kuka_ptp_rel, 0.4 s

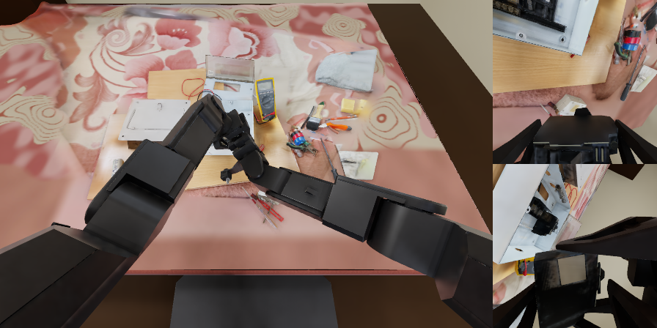R joints -32 7 74 -57 67 1 32, 626 45 191, 90 35 -26, 7 48 88, 70. L joints 35 -3 -28 54 55 32 -68, 631 52 185, 8 -46 -88, 29 -84 46, 74. Torso joints 100. Base. Camera 218 27 751, 50 0 -87, 0 -100 0

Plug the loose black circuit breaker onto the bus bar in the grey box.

R: PTP_REL {A1 2.74, A2 5.20, A3 0.16, A4 -10.54, A5 0.85, A6 1.98, A7 3.49}
R: GRIP(65.2)
L: PTP_REL {A1 5.36, A2 1.08, A3 -2.63, A4 -11.91, A5 -1.56, A6 -5.94, A7 3.72}
L: GRIP(58.6)
